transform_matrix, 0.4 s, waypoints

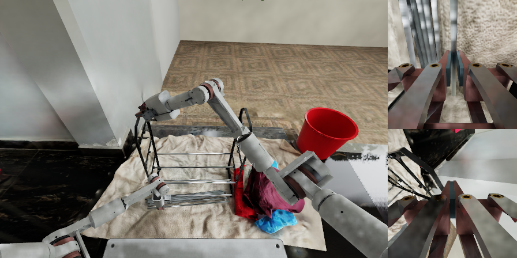R 643 209 598, 43 70 -57, 29 49 82, 0. L 520 175 46, 4 0 -100, -100 -9 -4, 8. Base. Camera 113 1 1051, 71 0 -71, 0 -100 0
right matrix: -0.855 0.289 0.429 0.643 0.518 0.490 0.702 0.209 -0.007 0.823 -0.569 0.598; gripper: 0.000
left matrix: 0.089 -0.995 0.039 0.520 -0.996 -0.088 0.005 0.175 -0.001 -0.039 -0.999 0.046; gripper: 0.008
base: 0.000 0.000 0.000

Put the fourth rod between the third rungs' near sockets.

right matrix: -0.856 0.283 0.433 0.642 0.517 0.495 0.698 0.210 -0.017 0.822 -0.570 0.598
left matrix: 0.096 -0.995 0.040 0.519 -0.995 -0.095 0.009 0.176 -0.005 -0.040 -0.999 0.065; gripper: 0.000
